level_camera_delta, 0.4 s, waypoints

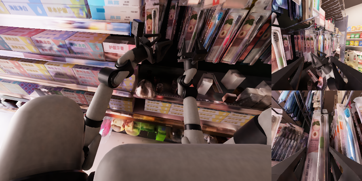R 253 201 517, -4 -73 68, 99 -11 -6, 56. L 109 165 429, 85 -32 41, 43 0 -90, 70. Base. Camera 563, 0 72 69, 100 0 0

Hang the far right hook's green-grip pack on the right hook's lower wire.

R500498503500500500484 L500500500500500500501 B500500500
